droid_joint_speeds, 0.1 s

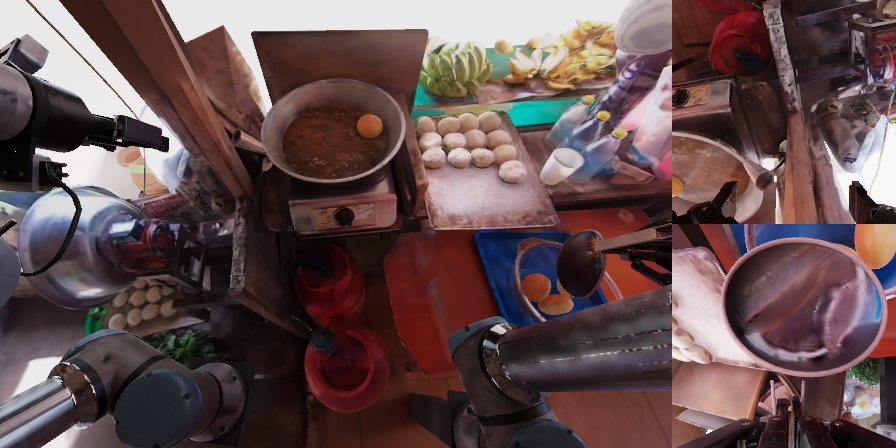R joints 21 -79 105 -64 -59 -174, 367 -503 197, 24 82 -52, -96 13 -25, 6. L joints 71 -127 112 -103 -82 -16, 373 355 427, 50 -3 -87, 1 100 -3, 88. Camera 85 -12 759, 46 10 -88, 11 -99 -5

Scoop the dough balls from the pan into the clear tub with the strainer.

[0.13, -0.37, 0.07, -0.36, -0.17, 0.36, 1.00, 0.00, 0.00, 0.00, 0.00, 0.00, 0.00, 0.00]
